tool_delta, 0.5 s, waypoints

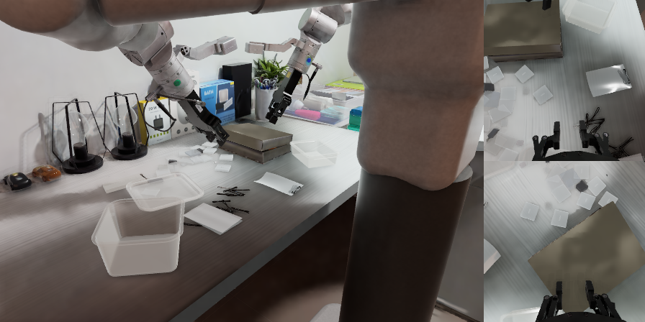R 83 254 915, -43 90 -9, -18 1 98, 33. L -58 244 711, 41 82 40, 70 0 -71, 27. Camera 361, 0 39 92, 100 0 0

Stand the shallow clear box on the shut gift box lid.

R405475477518477493499 L500500500500500500501
